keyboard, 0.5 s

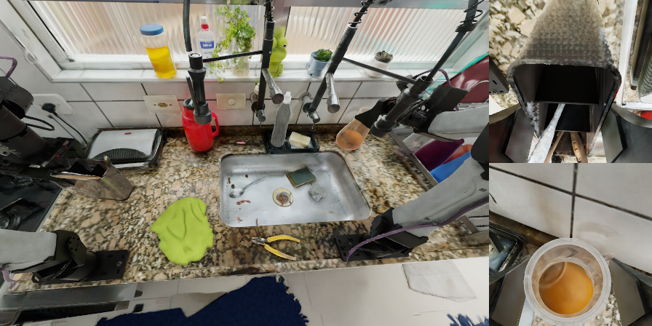R 491 391 555, -42 24 88, 90 -3 44, 86. L -455 404 266, -3 100 -1, 9 1 100, 64. Camera 561, 3 79 61, 100 -3 0

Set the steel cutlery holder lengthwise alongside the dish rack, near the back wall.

R> d22 r23 s51 L> d19 s3 x41
